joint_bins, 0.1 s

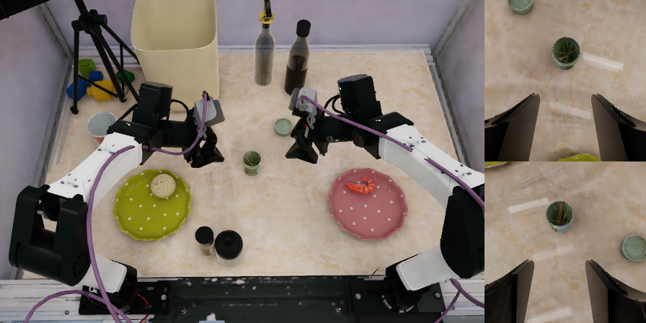R joints 20 85 59 -19 -45 -35, 314 -76 168, 22 84 -50, 97 -26 -1, 51. L joints -17 85 57 -19 46 36, 312 96 158, 24 -83 -51, -96 -29 3, 52. Camera -159 30 953, 48 1 -88, -1 -100 -1

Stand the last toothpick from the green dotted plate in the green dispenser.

128 128 128 128 128 128 152 128 128 128 128 128 129 154
